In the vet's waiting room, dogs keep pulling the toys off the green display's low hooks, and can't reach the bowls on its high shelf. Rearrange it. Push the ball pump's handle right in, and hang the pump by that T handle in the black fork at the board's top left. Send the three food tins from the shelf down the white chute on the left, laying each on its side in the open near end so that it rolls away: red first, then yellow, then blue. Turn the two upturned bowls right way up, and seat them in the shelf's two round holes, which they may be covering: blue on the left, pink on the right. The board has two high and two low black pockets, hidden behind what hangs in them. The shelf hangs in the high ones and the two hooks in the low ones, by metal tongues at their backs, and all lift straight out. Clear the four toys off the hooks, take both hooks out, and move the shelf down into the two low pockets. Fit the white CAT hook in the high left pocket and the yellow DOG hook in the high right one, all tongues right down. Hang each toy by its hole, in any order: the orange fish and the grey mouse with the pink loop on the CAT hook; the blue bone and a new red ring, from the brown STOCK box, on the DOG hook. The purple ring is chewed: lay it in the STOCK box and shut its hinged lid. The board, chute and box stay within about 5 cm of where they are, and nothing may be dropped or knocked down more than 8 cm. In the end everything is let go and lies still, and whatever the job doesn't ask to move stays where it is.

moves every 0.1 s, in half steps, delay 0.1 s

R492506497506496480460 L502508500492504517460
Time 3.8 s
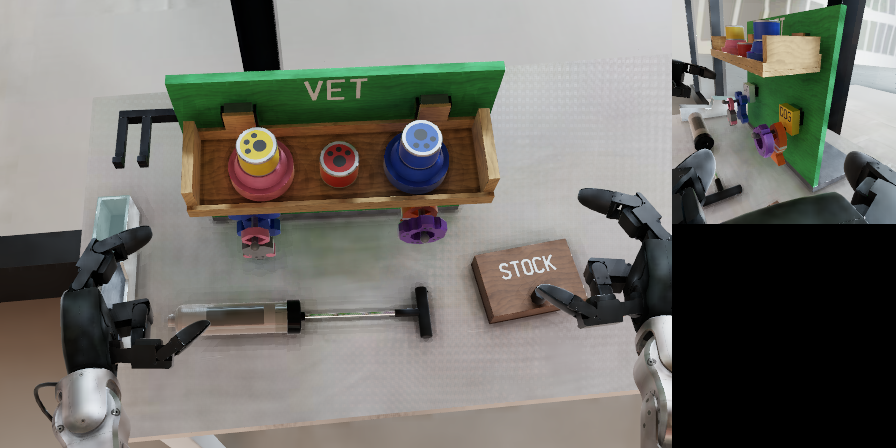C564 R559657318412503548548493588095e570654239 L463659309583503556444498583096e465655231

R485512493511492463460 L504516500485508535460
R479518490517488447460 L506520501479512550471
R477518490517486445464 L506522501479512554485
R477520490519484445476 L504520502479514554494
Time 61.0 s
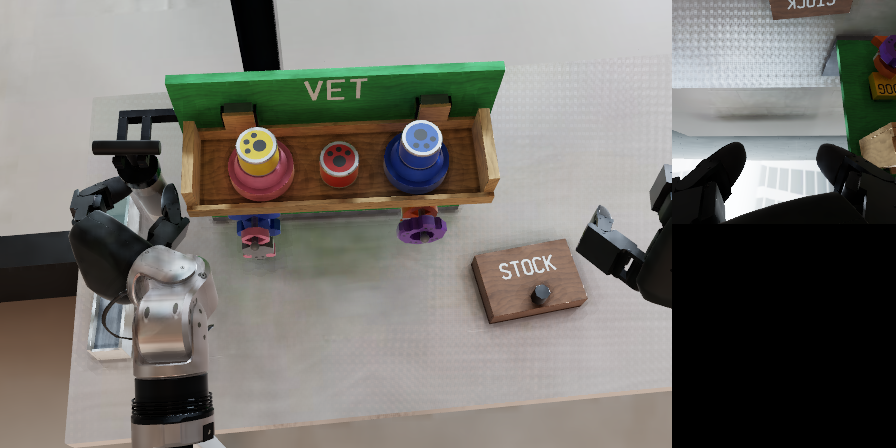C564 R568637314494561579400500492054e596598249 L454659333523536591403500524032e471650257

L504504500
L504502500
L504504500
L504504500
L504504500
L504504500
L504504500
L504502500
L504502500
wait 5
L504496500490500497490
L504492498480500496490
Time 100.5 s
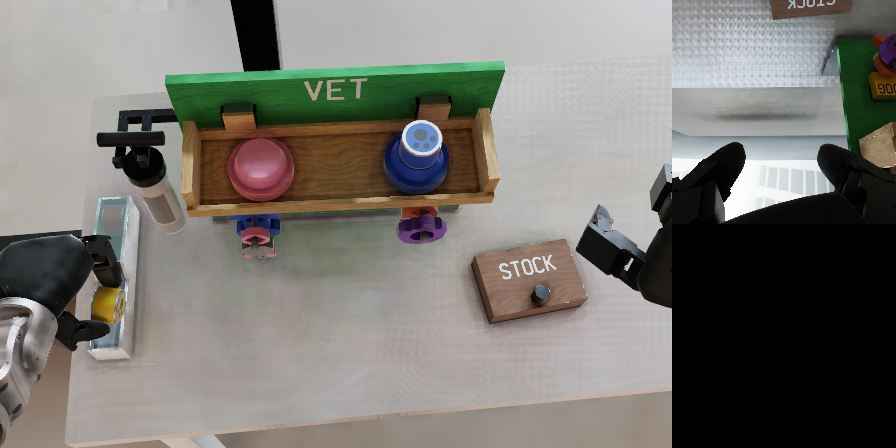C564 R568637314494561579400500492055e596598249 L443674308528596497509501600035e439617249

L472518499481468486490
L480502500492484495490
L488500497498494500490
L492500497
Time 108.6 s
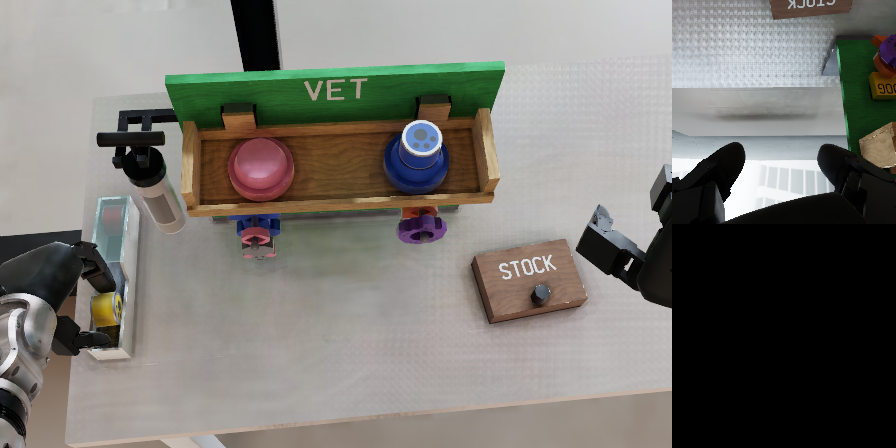C564 R568637314494561579400500492055e596598249 L440682309538592492493511599047e442624253

L504506496
L504506496
L502506496
L502506496
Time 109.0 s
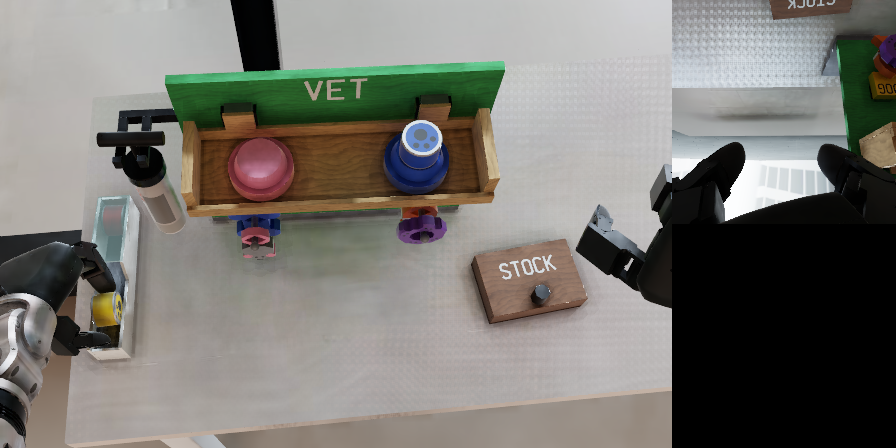C564 R568637314494561579400500492055e596598249 L440682309538592492493511599048e442624253

L502506498
L502506498
L502504498
L502506496
L502506496
L502504498
L502506496
L502476498
L502448498
L514440497507514507505
L526448496517524512505
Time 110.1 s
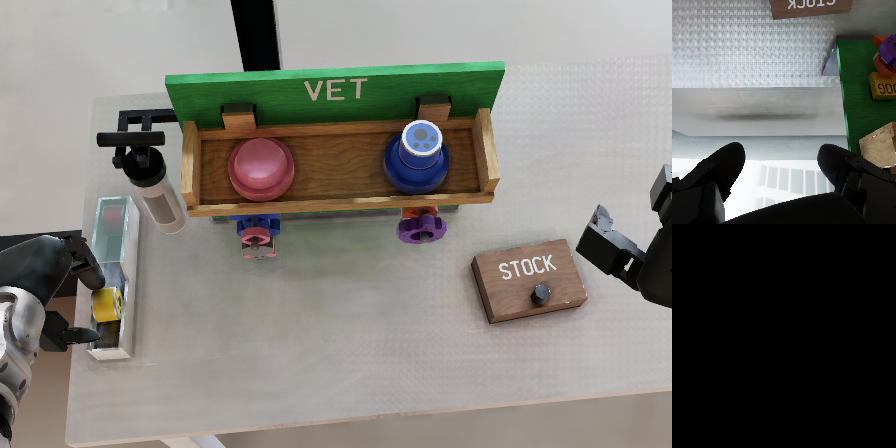C564 R568637314494561579400500492055e596598249 L438676308535593492493511599048e441620251

L539464495524536518505
L543476496530542525505
L547482496534546527505
L551482495533548529505
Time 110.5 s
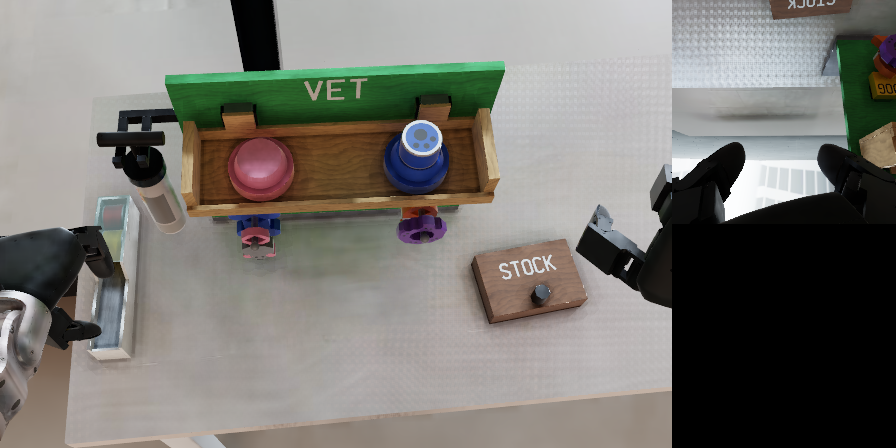C564 R568637314494561579400500492055e596598249 L443669308524597501511496599048e438614247

L555480495535546529505
L557478495535546529505
L561474495535544529505
L564472498535546529505
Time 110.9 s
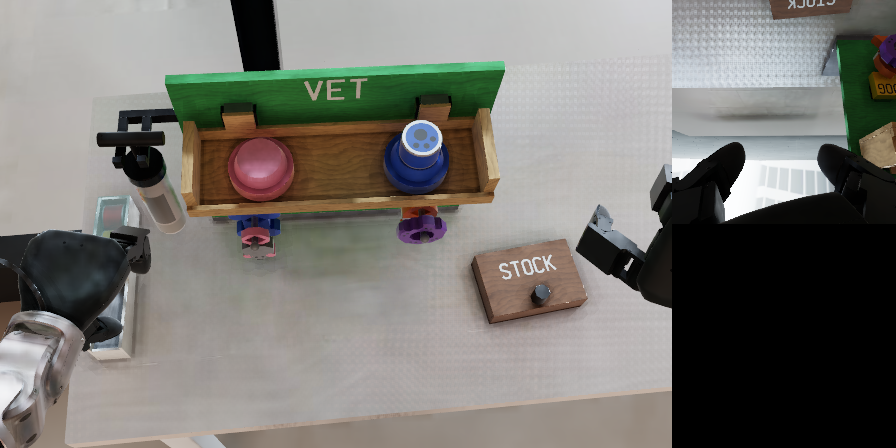C564 R568637314494561579400500492055e596598249 L452665307510598518539480590048e437612244

L566470500536542527505
L566468502534540525505
L572462505536540525505
L578458505540542528505
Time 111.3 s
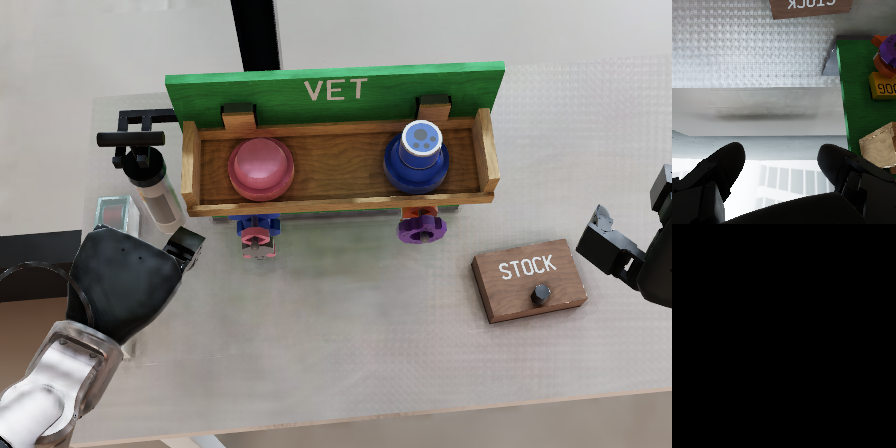C564 R568637314494561579400500492055e596598249 L463659307501593536563472572048e437611244

L588456508542542528505
L596454509542542528505
L599450511542542528505
L601448513544540528505
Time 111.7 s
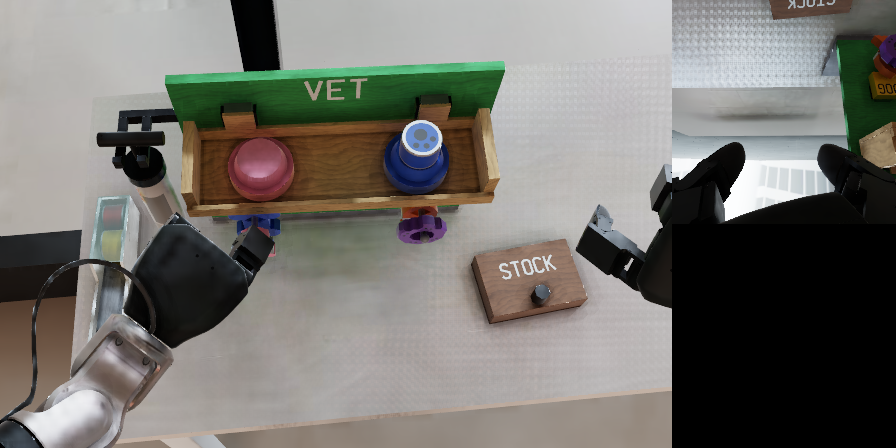C564 R568637314494561579400500492055e596598249 L477652309498582557583470547048e438613247

L603448515544540528505e518530542
L603448515544538528505e524530546
L602442521546538528505
L602440525548536528505
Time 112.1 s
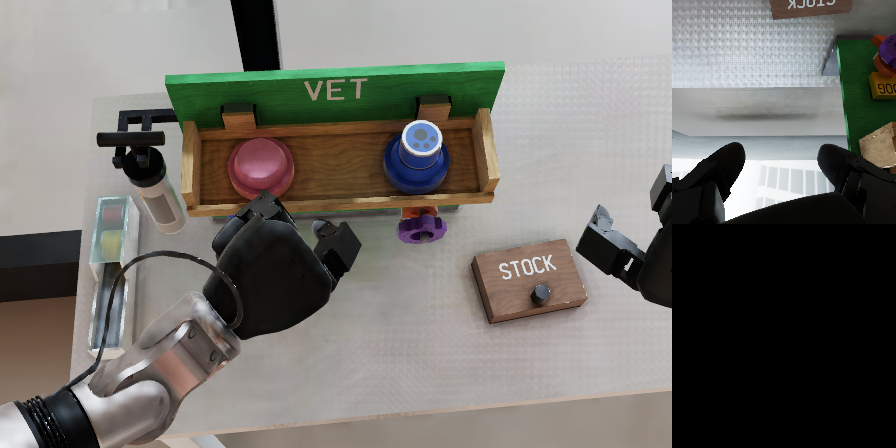C564 R568637314494561579400500492055e596598249 L495643312502566575595476519048e442617255

L600446525546534528505
L598452525545534530505
L588458526542530528500
L580464525538526526500
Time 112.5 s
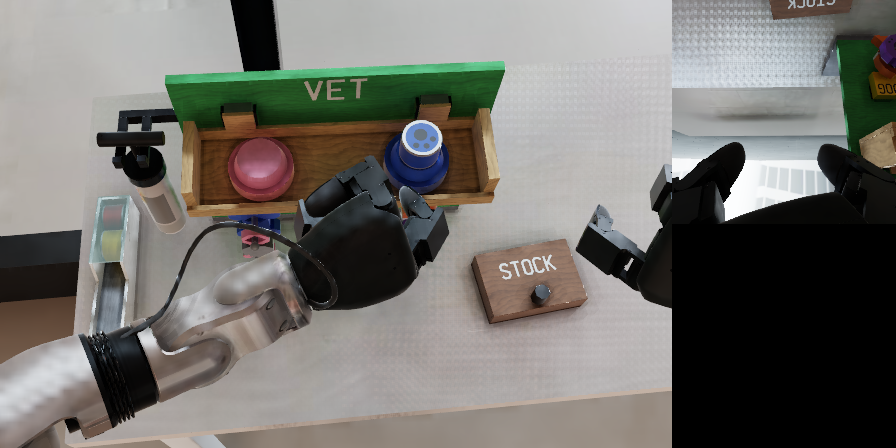C564 R568637314494561579400500492055e596598249 L513633317510544589599491493049e449617266

L549480516523516516500
L522490506511508507500
L508496499
L508494497
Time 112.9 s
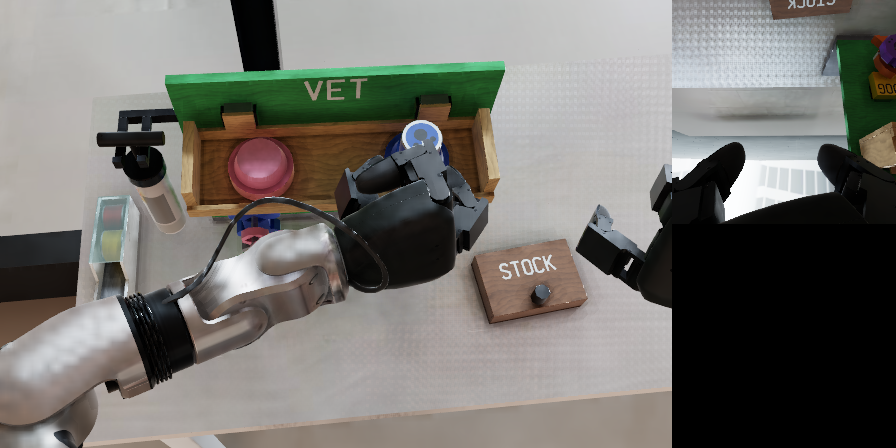C564 R568637314494561579400500492055e596598249 L520630320514534593599502484049e455615271

L508494497
L509494495
L508496497
L508496497
L508496497
L509496495
L509494495
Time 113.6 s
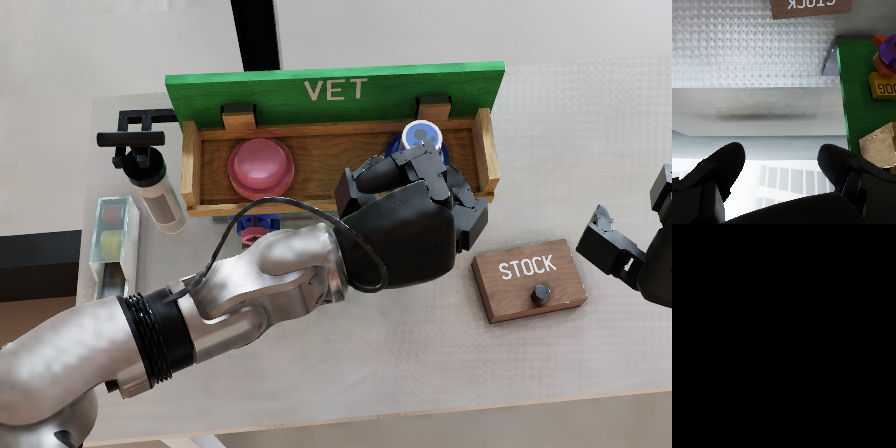C564 R568637314494561579400500492055e596598249 L520630320514534593599502484049e455615271

L508496497
L506494497
L506496497
L506496499
L506496499
L506494499
L506494497
L506496497
L506496497
L506494497
L506494497
L506496497
L506496499
L506496499
L509500513
L510504525
L508504525
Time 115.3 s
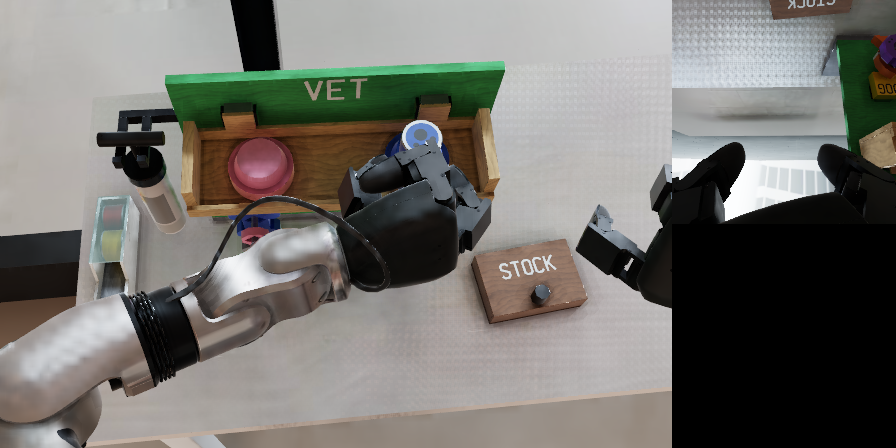C564 R568637314494561579400500492055e596598249 L521630321515533593599502483049e455615272

L506502523500498500500
L508500519
L508500519
L507500515
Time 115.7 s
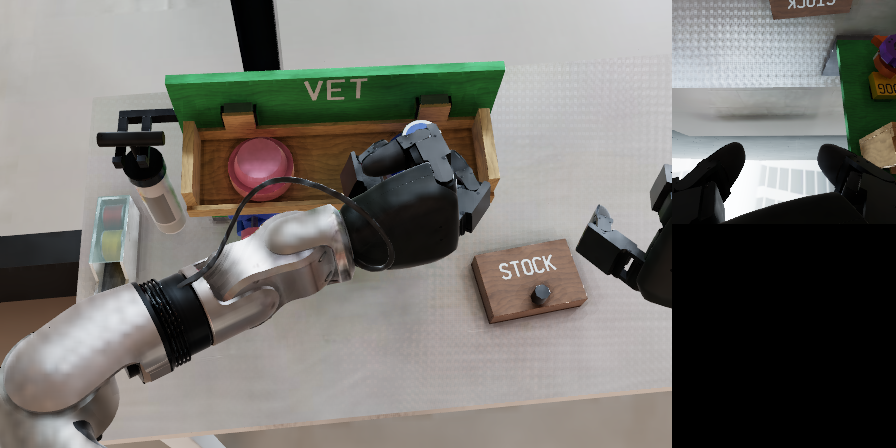C564 R568637314494561579400500492055e596598249 L521632326514533593599503485049e458616273

L509498513
L509498513
L509500515
L509498513
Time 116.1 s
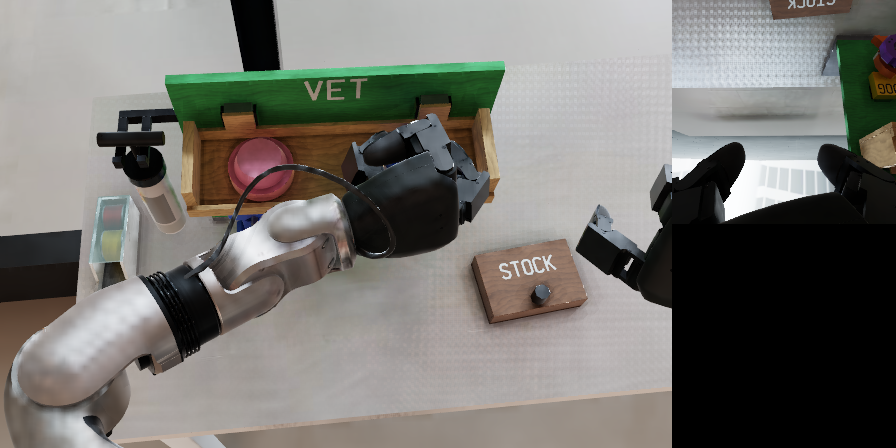C564 R568637314494561579400500492055e596598249 L521633328514533593599503485049e459617274

L507496507500502498463
L508494501500502498463
L508494499500502498474
L506494499500502498483
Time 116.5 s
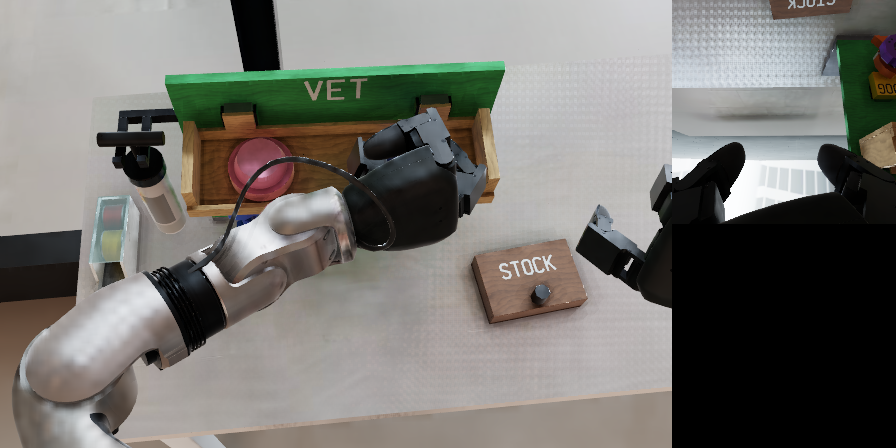C564 R568637314494561579400500492055e596598249 L521633330514533593599503485035e460617275

L508494499500502498483
L508494497500502498483
L508494497
L508494497
L506494497
L506494497
L506496499
L506494501
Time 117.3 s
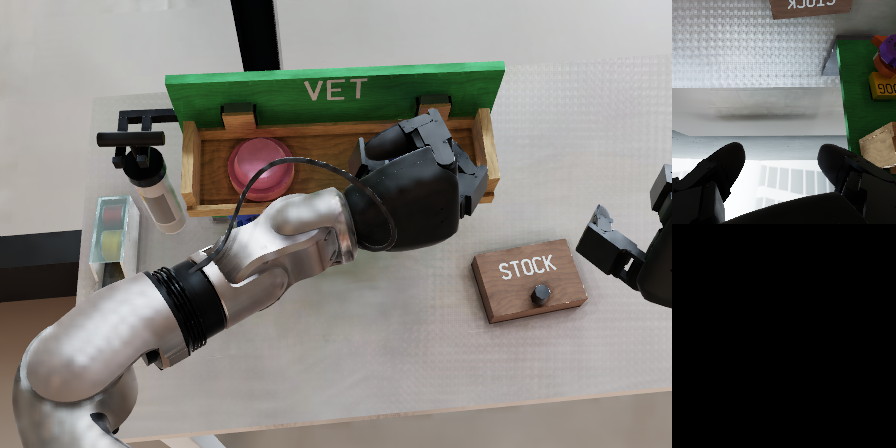C564 R568637314494561579400500492055e596598249 L522633329514533593599503484035e460617275

L504494500
L504494498
L504494498
L504496498
L504494500
L504494500
L504496498
L504494498
L504494498
L504496498
L504494500
L504494500
L504496500
L504494500
L504494500
L504496498
L504494498
L504494498
L504496498
L497474490496500496490
L490452477493498493490
L462466456477490484490
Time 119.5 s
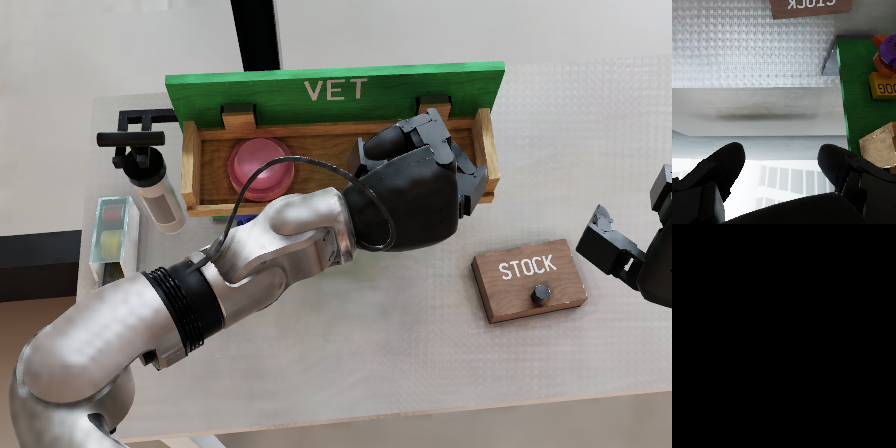C564 R568637314494561579400500492056e596598249 L521631329513534593599503485035e459616274

L439492440466484475490
L422516435459480470490
L421520437459480468490
L421526447459478468490
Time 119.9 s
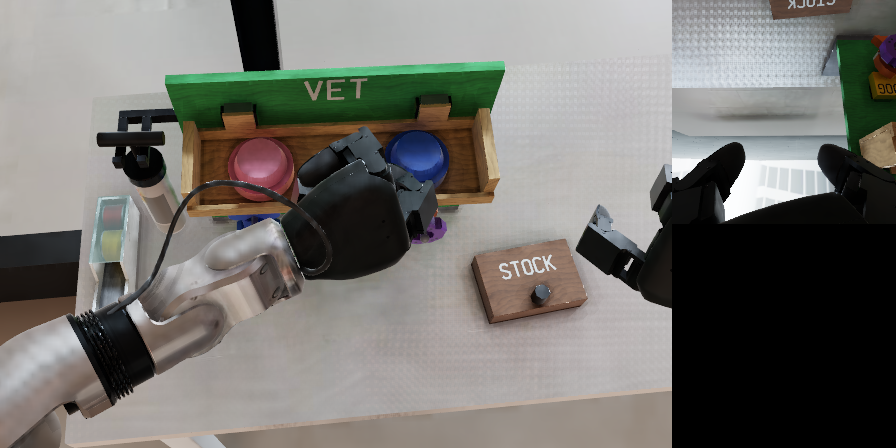C564 R568637314494561579400500492056e596598249 L507632320507552585599489499035e448614265

L420532453459476468490
L421538461459474468490
L421540467461472468490
L422544473461470470490
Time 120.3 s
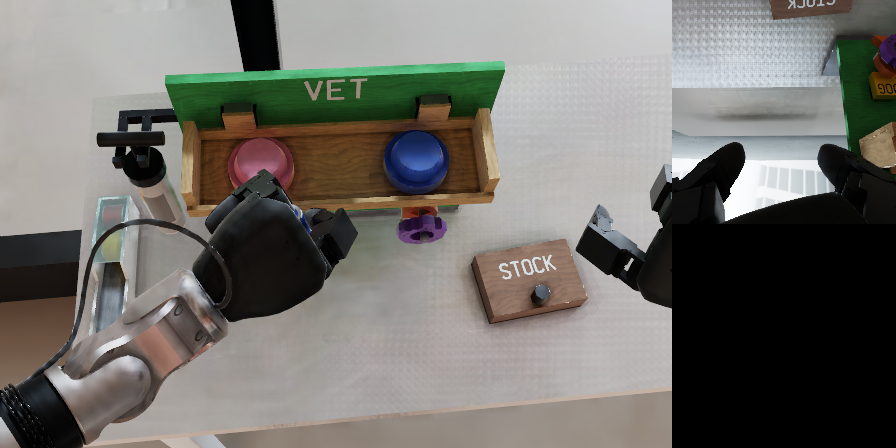C564 R568637314494561579400500492056e596598249 L490640312503571570595476521035e440613252

L424546479461468470490
L425546483460466472490
L425548487460464472490
L427548489462464474490
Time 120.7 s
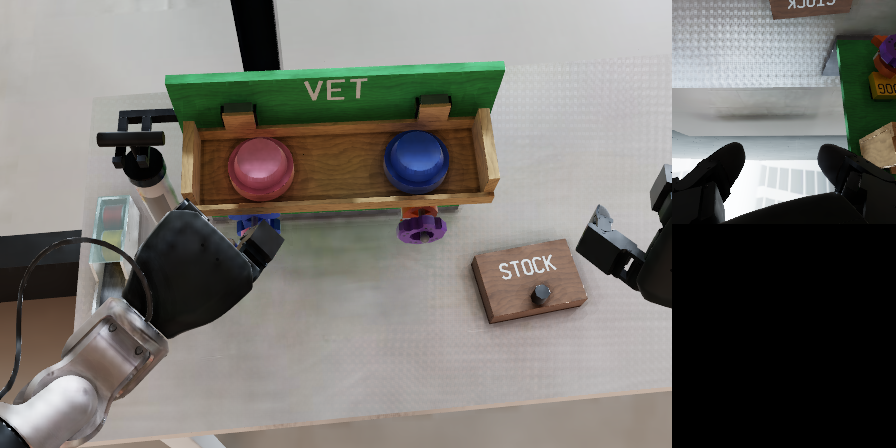C564 R568637314494561579400500492056e596598249 L476648308503586552583469546035e438610244

L428550491462462474490
L430546494462460474490
L432544496462458474490
L434542496460458474490
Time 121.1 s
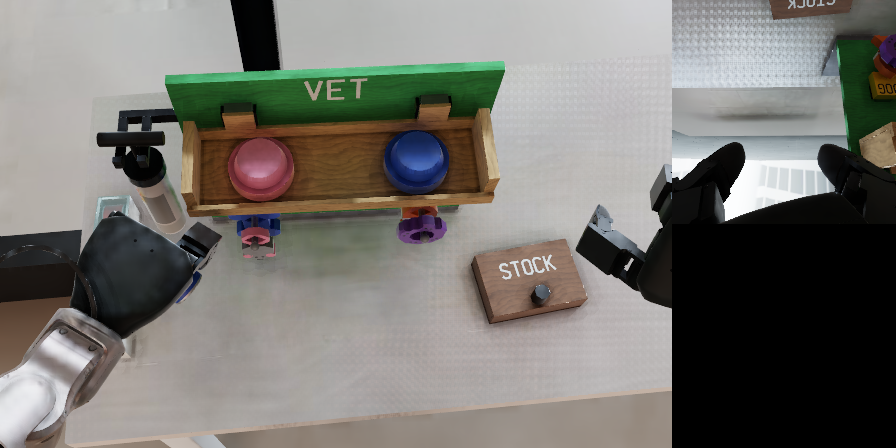C564 R568637314494561579400500492056e596598249 L464655307507594532566471570035e437610242

L436540498462458474490
L442538499462458474490e500522502
L442536499464456477490e502524504
L445528503466456477490
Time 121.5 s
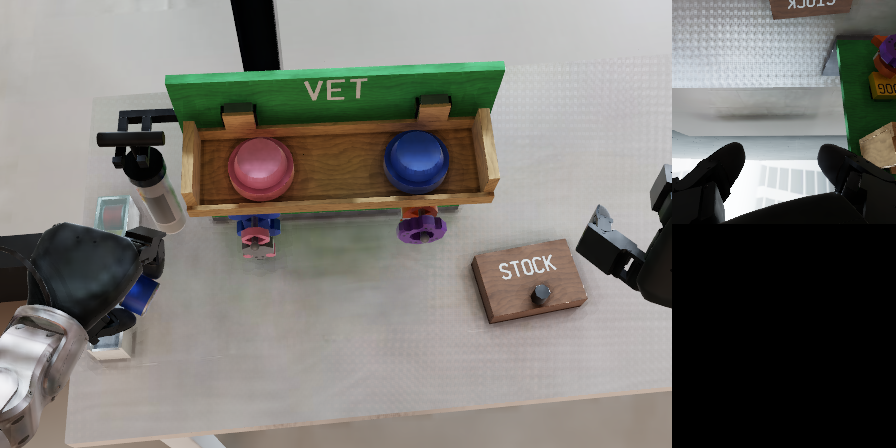C564 R568637314494561579400500492056e596598249 L454663306514598512542483589035e437612243

L447518509470456477490
L449522507468454475490
L449520507468454477490
L453526506472456479490
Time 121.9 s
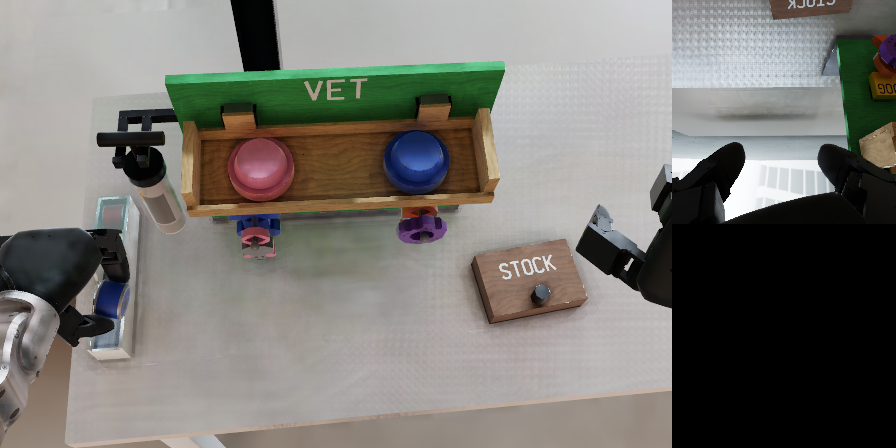C564 R568637314494561579400500492056e596598249 L445668307527596497516499599035e438616246

L455534504474458482490
L470544501483472488490
L480548500492484495490
L488532499
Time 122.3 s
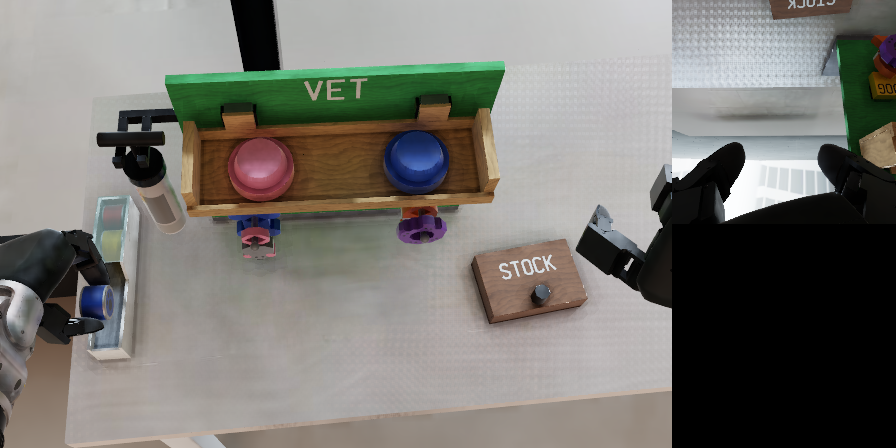C564 R568637314494561579400500492056e596598249 L440674308537592490497512599035e440620250

L490516495
L490504495
L494504495
L494504495
